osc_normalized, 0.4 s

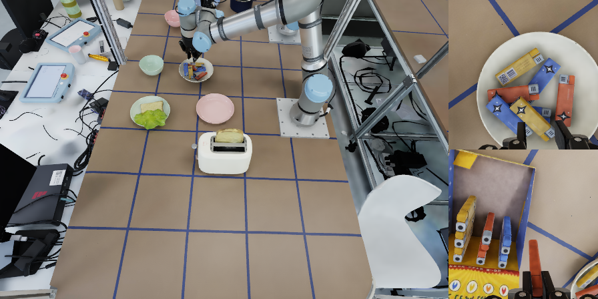R 543 -210 170, 21 26 -94, -56 82 10, 12. L 598 94 125, 0 -16 -99, -84 54 -9, 32. Camera 456 1138 999, -4 -49 -87, -100 -1 5

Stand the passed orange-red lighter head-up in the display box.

[-0.005, -0.077, -0.003, -0.055, 0.003, -0.101, 1.00, 0.019, 0.010, -0.020, 0.073, -0.005, -0.062, 0.26]
